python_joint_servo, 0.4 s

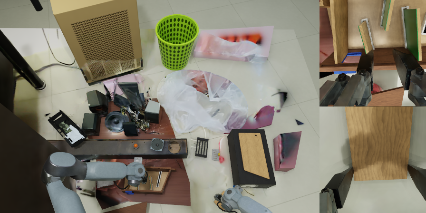R joints -44 28 -45 89 136 -3 42, 235 -363 -2, 0 0 -100, -71 -70 0, 75. L joints -12 -54 93 -102 -145 9 -53, 329 129 125, 1 1 -100, -4 -100 -1, 26. Camera 74 -16 1528, 48 3 -88, 2 -100 -2
right.servo_j([-0.765, 0.488, -0.779, 1.555, 2.373, -0.045, 0.733])
right.gripper.move(0.075)
left.servo_j([-0.203, -0.946, 1.629, -1.779, -2.531, 0.159, -0.921])
left.gripper.move(0.026)

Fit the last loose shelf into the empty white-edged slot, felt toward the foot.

right.servo_j([-0.785, 0.370, -0.758, 1.726, 2.388, -0.041, 0.624])
right.gripper.move(0.060)
left.servo_j([-0.284, -0.948, 1.585, -1.771, -2.501, 0.376, -0.773])
